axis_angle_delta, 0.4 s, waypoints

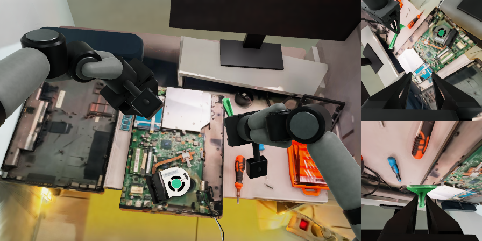R 480 -197 90, 43 5 -90, -15 99 -2, 17. L 505 19 179, -11 -46 -88, -60 73 -31, 46. Camera 171 19 783, 43 -10 -89, -8 -99 7

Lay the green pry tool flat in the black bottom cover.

right position: -1.9 10.0 2.8; rotation: -0.27 -0.46 0.84 25.7; gripper: 0.1
left position: -0.2 -0.1 -0.2; rotation: 0.59 0.40 -0.70 0.6; gripper: 4.6
